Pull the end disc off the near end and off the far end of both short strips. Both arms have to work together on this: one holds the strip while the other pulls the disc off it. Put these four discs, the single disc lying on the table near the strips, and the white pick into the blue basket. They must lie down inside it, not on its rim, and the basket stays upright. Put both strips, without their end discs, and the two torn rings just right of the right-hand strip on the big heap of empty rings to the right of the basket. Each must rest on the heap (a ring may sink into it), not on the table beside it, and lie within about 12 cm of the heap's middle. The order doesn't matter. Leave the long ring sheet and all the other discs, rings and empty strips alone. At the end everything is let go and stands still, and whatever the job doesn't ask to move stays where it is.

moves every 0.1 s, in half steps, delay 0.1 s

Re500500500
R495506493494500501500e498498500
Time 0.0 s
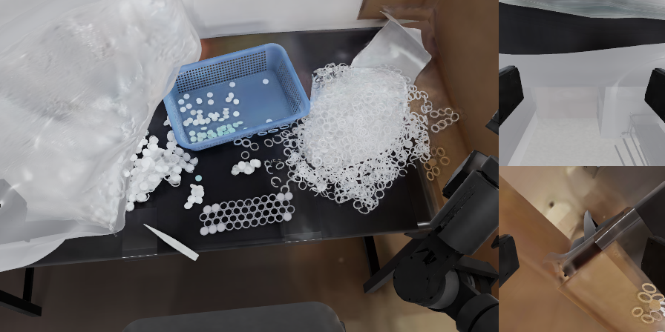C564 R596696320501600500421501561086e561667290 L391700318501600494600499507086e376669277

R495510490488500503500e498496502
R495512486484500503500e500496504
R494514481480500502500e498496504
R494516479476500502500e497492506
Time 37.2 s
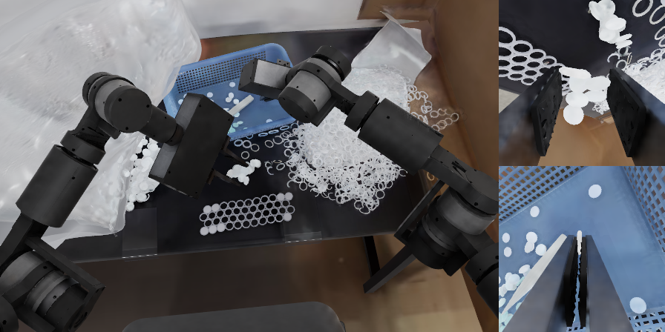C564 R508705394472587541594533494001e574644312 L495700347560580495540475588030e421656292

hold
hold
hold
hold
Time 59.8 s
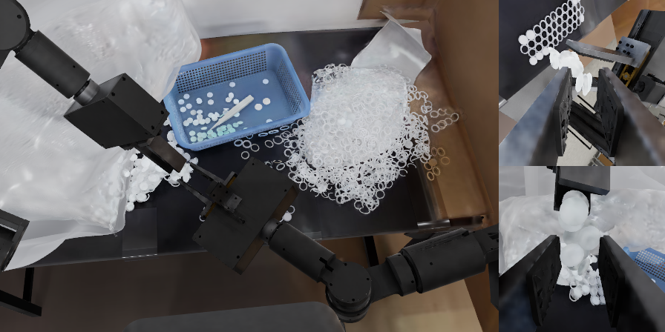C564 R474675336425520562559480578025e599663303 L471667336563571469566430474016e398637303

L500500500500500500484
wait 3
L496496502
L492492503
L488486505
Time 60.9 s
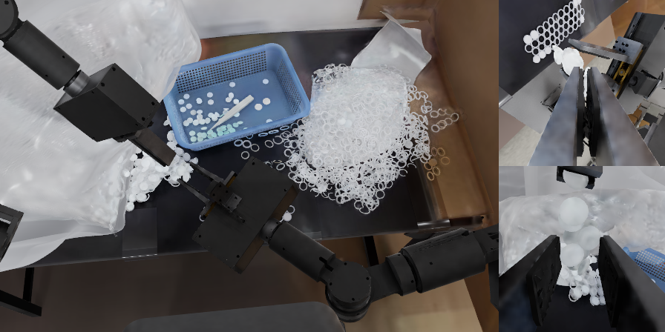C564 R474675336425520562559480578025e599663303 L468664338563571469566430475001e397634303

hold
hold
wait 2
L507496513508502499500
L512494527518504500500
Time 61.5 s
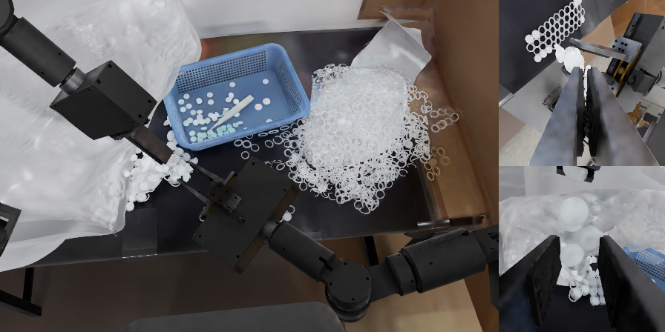C564 R474675336425520562559480578025e599663303 L468663338563571469566430474001e397632304

R500500498489502509490 L526494543534510503500
R503502494478504518490 L541498554548514504500
R505504490459508534490 L549508557556516507500
R505502490444510547490 L549520557559518509500
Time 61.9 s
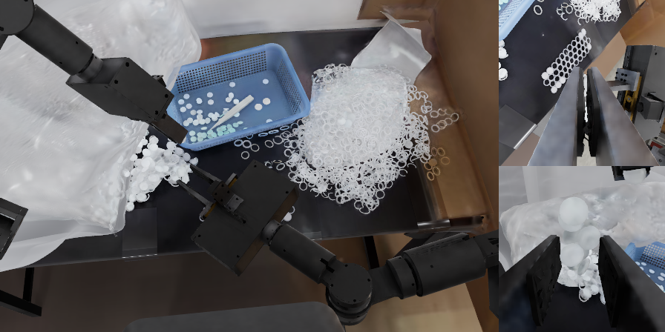C564 R474675335424520561562497578025e599666300 L474662348560579486564443449001e401630304

R503504490435512552490 L547532556557520513500
R503504488429512556490 L541544556553520517500
R503502490429512556490 L537552556551520519500
R503504490429512554490 L533560555550520521500
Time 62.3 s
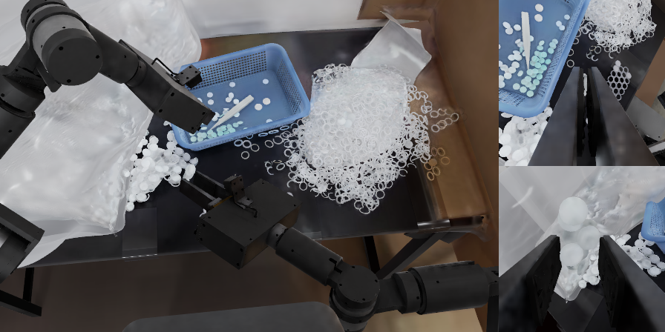C564 R475676333421518559557559557025e602677288 L484670361550585514559478422001e406634304

R501504490427512554490 L527568559546518522500
R501502492427510554490 L523574558542516524500
R501502492427510554490e491526443 L521578558538516523500
R499502492425510554490 L519582558532514523500
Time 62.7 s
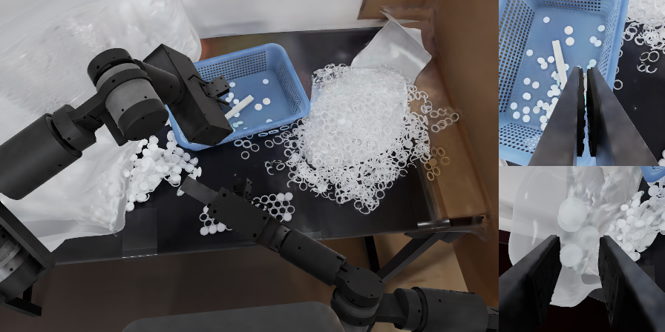C564 R475676331419517556525596508025e600685273 L490685374539584538548517414001e411639302

R497500492425510552490 L512576551524510518500
R499500494423510551490 L512566545519508516500e548528482
R497500494423510551490 L507548529511506509500e540526481
R497500494423508551490 L507532511506504503500
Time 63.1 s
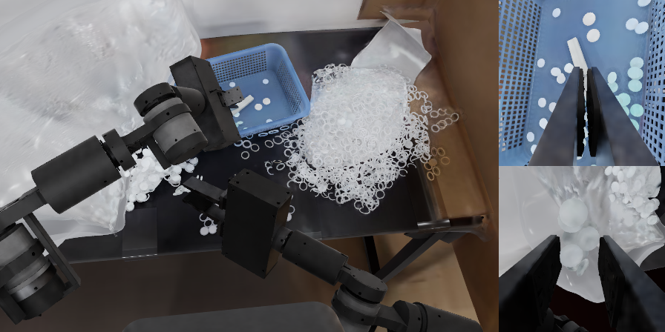C564 R474675329417516553490590458025e597689262 L492699384531581549538537415001e419643300

R495500493423508549490 L501516506
R495500493421508549490 L502504500
R495498493421508549490
R494500497422508547490
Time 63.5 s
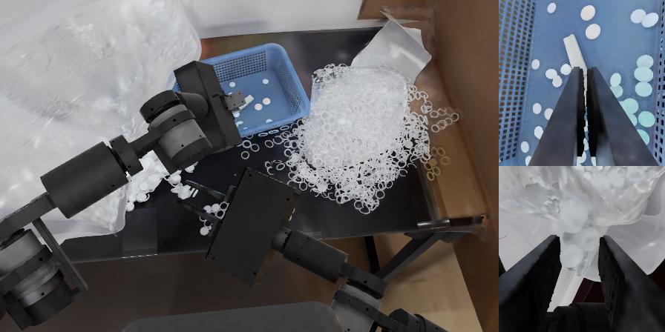C564 R473675328414514550457532416025e589690251 L492704386531581550536539415001e421645299

R492500499432506540490e479498484
R492498499445504533490e488498495 Le509508495
R496500502464504521490 Le509508493
R496500502477502514490
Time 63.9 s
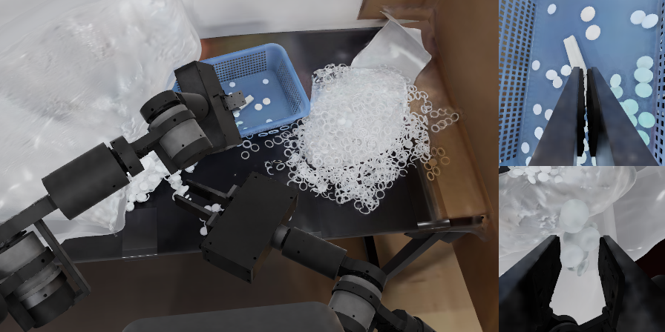C564 R472675328413513547451481415025e585690247 L492704386531580551536539415001e422646298

R496500500487500507490e503500506
Re507500509
hold
hold
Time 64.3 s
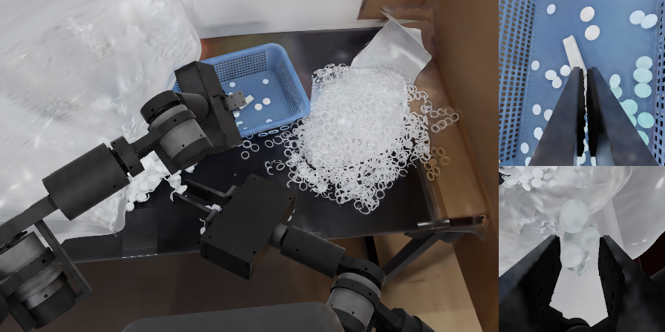C564 R472675328413512547452468419025e584690247 L493704386531581551536539415001e422646298

hold
hold
L498500500500500500516
L500500500500500500516
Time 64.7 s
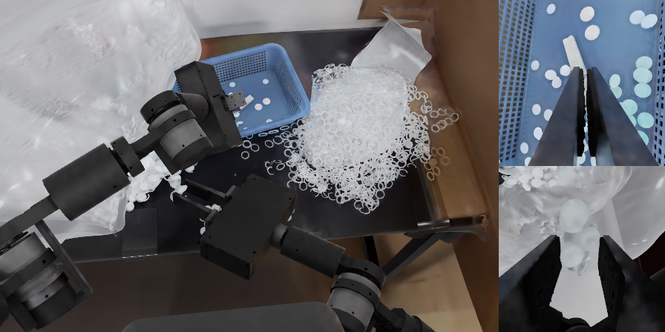C564 R472675328413512547452468418025e584690247 L493704386531580551536539415006e422646298

L500500500500500500505
hold
hold
hold
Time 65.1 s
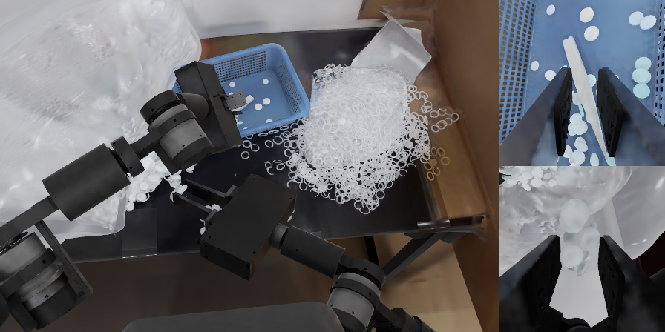C564 R472675328413512547452468418025e584690247 L493704386531580551536539415016e421646298

L496482496
L491466491
L480440478
L471416467
L462410454500500500508
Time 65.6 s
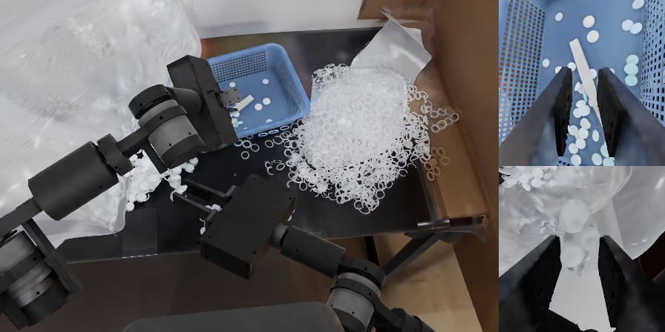C564 R472675328413512547452468418025e584690247 L490694382531581550535539415016e417647299

L453412444498500500508
L451424439489502489506
L452432435480506480500
L454444436472510475500
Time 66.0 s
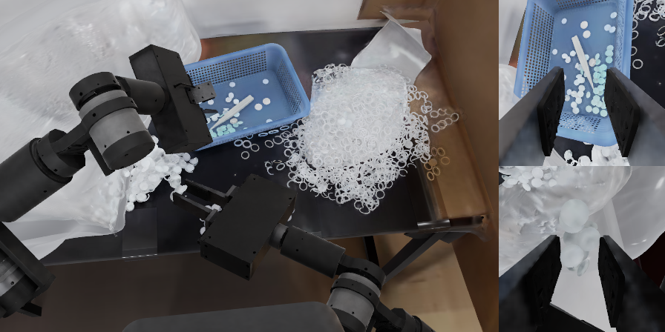C564 R472675328413512547452468418025e584690247 L480676369537581545536532412027e406647300

L458456436466510471500
L460464436462510471506
L461468436460512470506
L464474435458512470500
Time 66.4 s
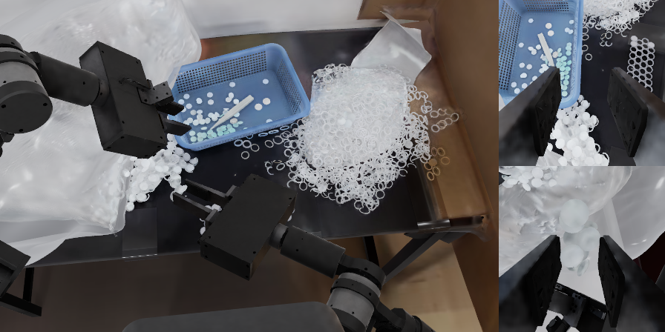C564 R472675328413512547452468418025e584690247 L471666355557580520532500405032e395647299

L466480433456514470500
L470488431454514472500
L476494430454514474500
L491508443462514479500
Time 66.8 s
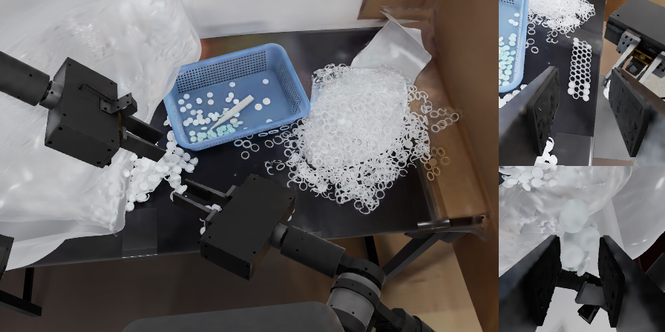C564 R472675328413512547452468418025e584690247 L465663342572569492521467408033e390648297

L504520452469512483500
L515520469483506492500
L521518486
L512510495
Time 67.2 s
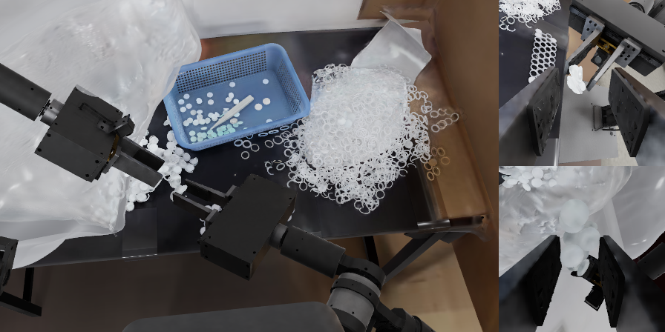C564 R472675328413512547452468418025e584690247 L464666332578556471508446417033e390651296

hold
hold
hold
L506508499498502500485
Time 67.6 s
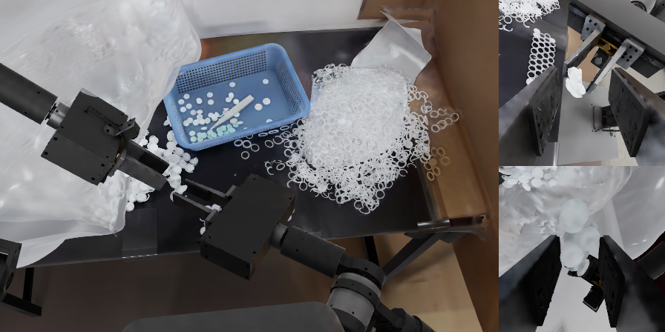C564 R472675328413512547452468418025e584690247 L466667332578556471508445417033e391653295

L514518497496504500485
L514516497498502500491
L514510497500500500494
L512510495
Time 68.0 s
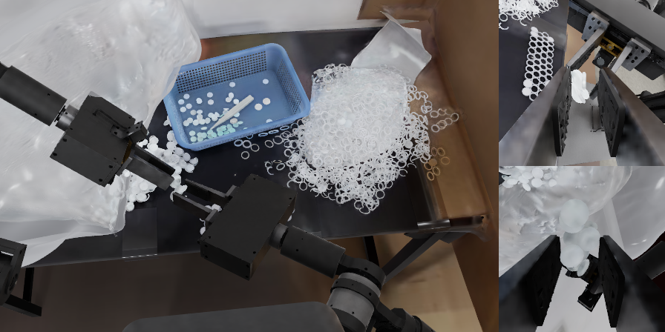C564 R472675328413512547452468418025e584690247 L469670331578555469507444417016e393653295

L510508495
L506504499
hold
hold
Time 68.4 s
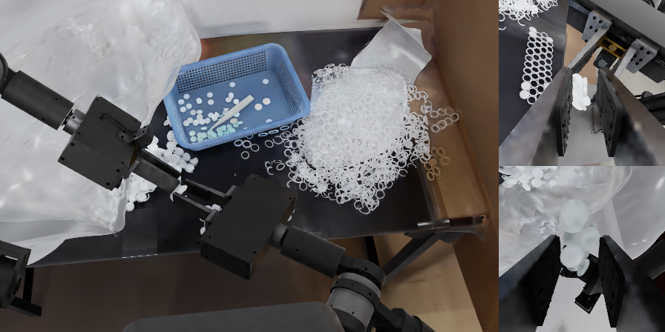C564 R472675328413512547452468418025e584690247 L471671331578555469507444417015e394654295

hold
L500500498500500500485
L500500500500500500485
hold
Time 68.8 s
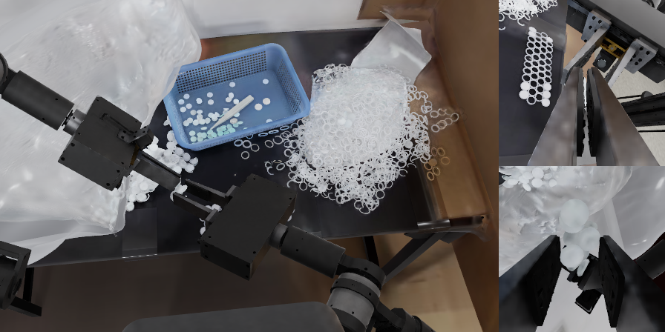C564 R472675329413512547452468419025e584690247 L471671331578555469507444417001e394654295

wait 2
L494496501
L490492503
L486490505
L481488508
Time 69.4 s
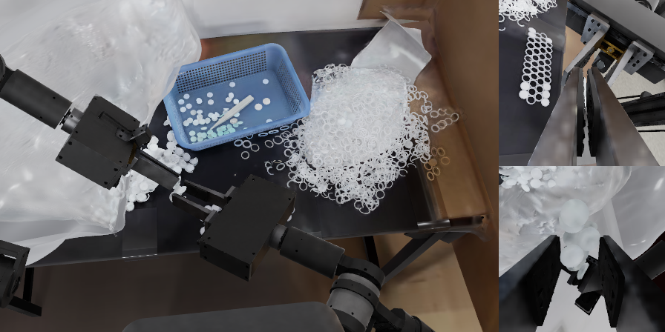C564 R471675328412513547452468418025e584690247 L469670331578555469507444417001e393653295

L481488508
L483488507
L492492503
hold
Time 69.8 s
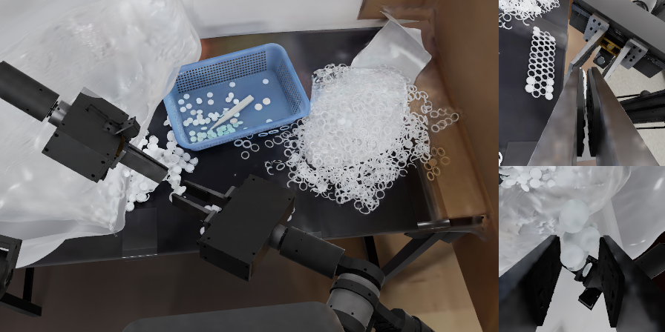C564 R471675328412512547452468418025e584690247 L466668333578555469507444417001e392651296

hold
hold
R504510496507502491490 L507506511506498503500
R507520493512502479490 L514512521513496507500
R528526500517500461490 L521518534529490515500
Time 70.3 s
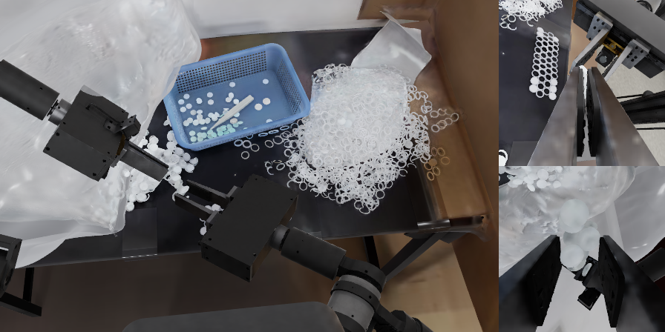C564 R472677328414515548449474418025e584690248 L466669334577557472509447416001e392651296

R547528508525498446490e529500557 L526522546540486520500
R559518519530496438490e536494596 L525526552546484526500
R566510528530492434490 L525528552549484531500
R567506532526486434490 L523526552551486533500
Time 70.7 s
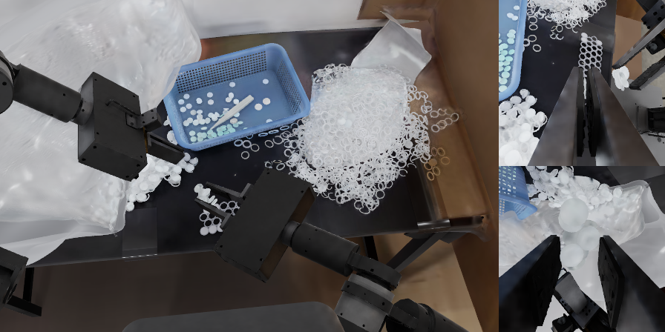C564 R482682330424540551449511415025e588688260 L472673345567574501525478406001e394653296

R565502532522484436490 L521526552549486534500
R565502532520480436490 L523528556545486534500
R563500534518476435490 L523530560545486534500
R565500534514474435490 L526538573536490529500
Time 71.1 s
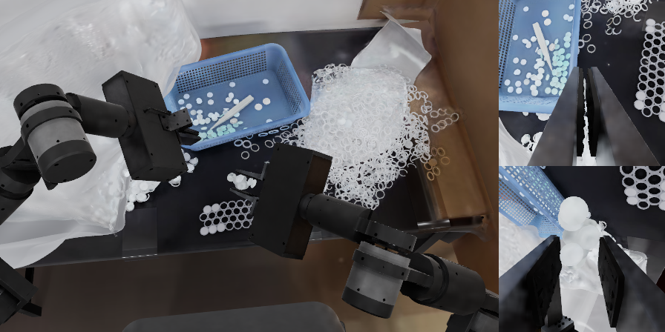C564 R497683337443565550476545414024e588679285 L477679357544582536536521409001e399655296

R563498534510472437490 L533548581524492522500
R565498536505470438490e499414584 L538558588513496511500
R567496536503466440490e500416570 L540564588
R569494538499466442490 L534562571
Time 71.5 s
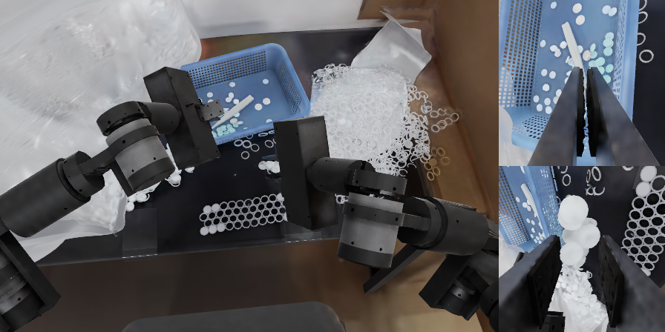C564 R511683344469584545521552417024e586662303 L484692374531581550536539415001e410653297

R567496536495466443490 L531558553
R569498540493464447490 L519548530
R573498543488464449490 L509532509
R578500543486466453490e487462515 L504516502
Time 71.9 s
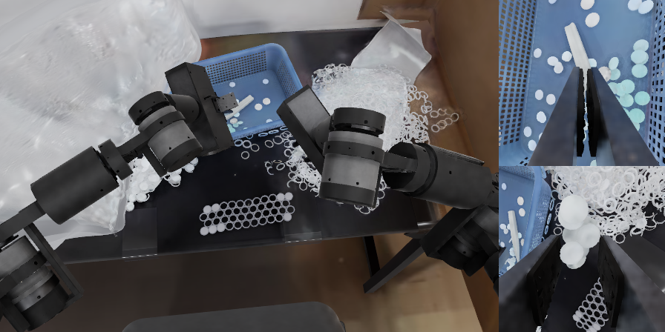C564 R526683352496593536562530427024e585647313 L489703384531581550536539415001e418649298

R580502545484468456490e485474509 L502504500
R590508552487480469490
R599512561492488481490
R588526554497494490490
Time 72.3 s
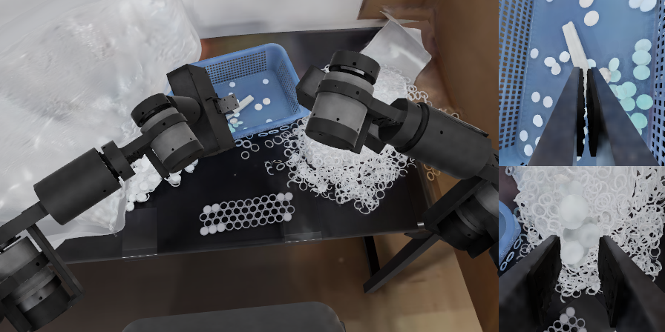C564 R542684361515595528580505440024e585641315 L489704384531581550536539415001e418649297

R570536546e533532491
R542536530e513538487
R515534511
R506518503500500500514
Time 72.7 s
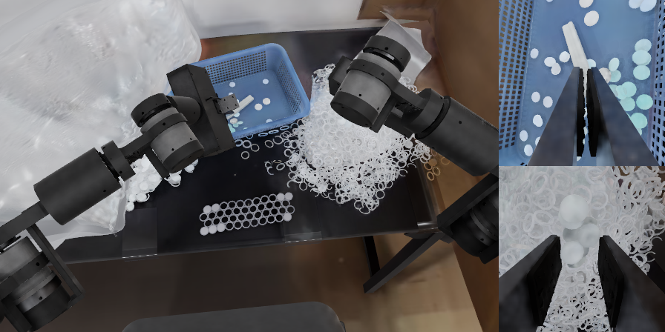C564 R558691371520594527581500441024e593645314 L489704384531581550536539415001e418649297

R502504500500500500514
R500500500500500500507
hold
hold
